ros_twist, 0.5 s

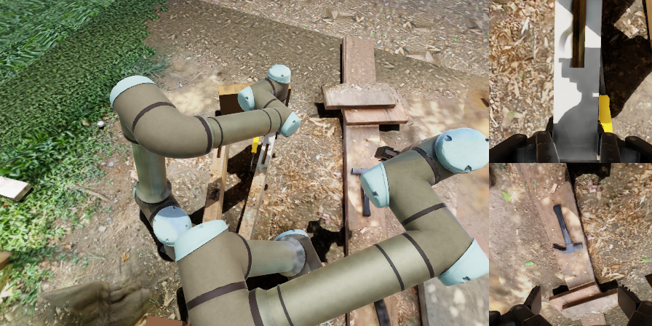R 376 -303 431, 49 1 -87, -2 100 0, 88. L 533 118 139, -7 -1 -100, -19 98 0, 44. Camera -155 -88 1074, 47 23 -85, 43 -90 0

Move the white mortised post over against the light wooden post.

right_twist: {linear: {x: 0.000, y: 0.000, z: 0.000}, angular: {x: 0.00, y: 0.00, z: 0.00}}
right_gripper: {position: 0.088}
left_twist: {linear: {x: -0.007, y: -0.001, z: 0.060}, angular: {x: 0.02, y: -0.08, z: 0.00}}
left_gripper: {position: 0.004}
